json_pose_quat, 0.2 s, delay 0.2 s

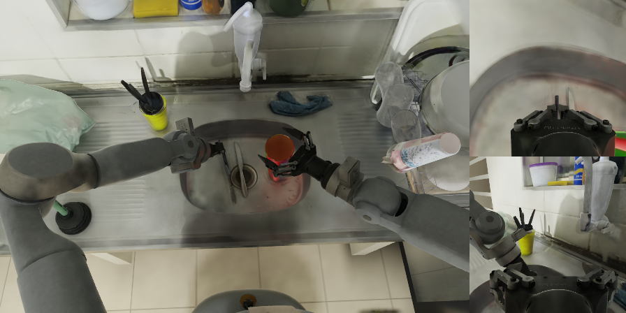R 495 -50 167, 66 71 -25, 73 -68 -1, 102. L 584 78 -68, 39 -37 -85, 7 -90 43, 7. Camera 100 56 955, 41 -1 -91, -4 -100 0
{"right": {"position": [0.495, -0.050, 0.167], "rotation": [0.248, -0.724, -0.315, -0.561], "gripper": 0.102}, "left": {"position": [0.584, 0.078, -0.068], "rotation": [0.208, 0.957, 0.077, 0.185], "gripper": 0.007}}

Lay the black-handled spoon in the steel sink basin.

{"right": {"rotation": [0.249, -0.724, -0.315, -0.562]}, "left": {"position": [0.584, 0.086, -0.082], "rotation": [0.229, 0.951, 0.092, 0.184], "gripper": 0.025}}
